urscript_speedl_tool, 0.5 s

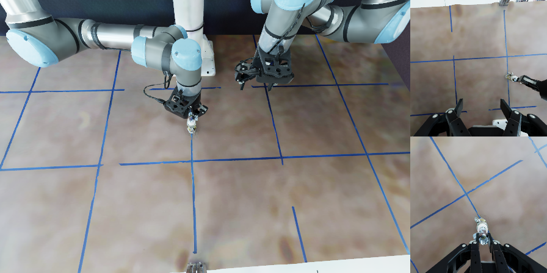R -31 664 399, 1 100 0, -88 0 47, 24. L 185 504 408, 0 100 -1, -100 0 2, 88. Camera 805, 3 91 42, 100 -4 0

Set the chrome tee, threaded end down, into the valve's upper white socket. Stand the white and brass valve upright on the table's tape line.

speedl(in_tool([0.000, 0.001, 0.006, 0.00, 0.00, 0.00]), a=5) # right
rq_move(254) # right
speedl(in_tool([0.000, 0.000, 0.000, 0.00, 0.00, 0.00]), a=5) # left
rq_move(0) # left
